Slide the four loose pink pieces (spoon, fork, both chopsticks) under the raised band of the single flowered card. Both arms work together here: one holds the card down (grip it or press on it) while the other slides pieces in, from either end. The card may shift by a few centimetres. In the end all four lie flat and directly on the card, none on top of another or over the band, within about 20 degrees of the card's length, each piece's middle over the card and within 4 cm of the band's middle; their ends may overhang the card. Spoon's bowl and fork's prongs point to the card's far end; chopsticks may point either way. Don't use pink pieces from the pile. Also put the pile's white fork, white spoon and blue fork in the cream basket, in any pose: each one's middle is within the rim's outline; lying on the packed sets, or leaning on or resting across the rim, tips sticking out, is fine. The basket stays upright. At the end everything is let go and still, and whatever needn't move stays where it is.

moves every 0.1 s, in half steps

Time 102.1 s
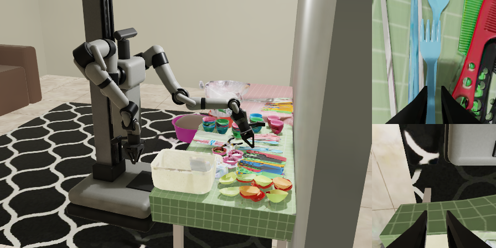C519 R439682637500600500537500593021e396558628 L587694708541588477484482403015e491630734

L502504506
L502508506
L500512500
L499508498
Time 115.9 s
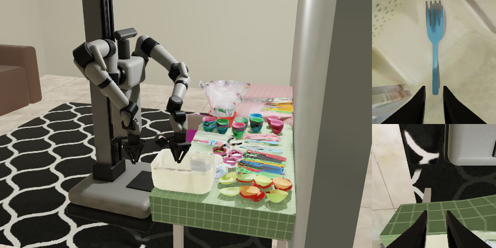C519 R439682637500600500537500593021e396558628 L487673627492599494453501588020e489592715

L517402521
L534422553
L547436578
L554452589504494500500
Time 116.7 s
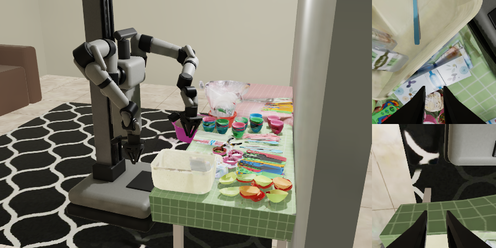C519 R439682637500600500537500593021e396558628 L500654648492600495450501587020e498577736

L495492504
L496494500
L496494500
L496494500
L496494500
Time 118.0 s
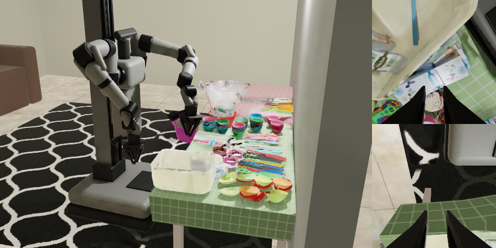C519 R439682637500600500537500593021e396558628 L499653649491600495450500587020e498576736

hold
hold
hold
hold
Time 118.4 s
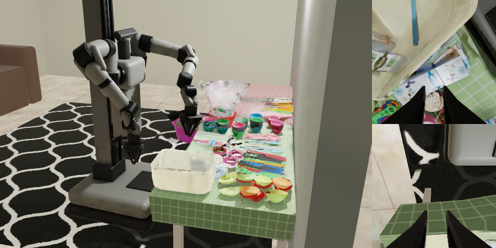C519 R439682637500600500537500593021e396558628 L499653649491599495450500587020e498576736

done
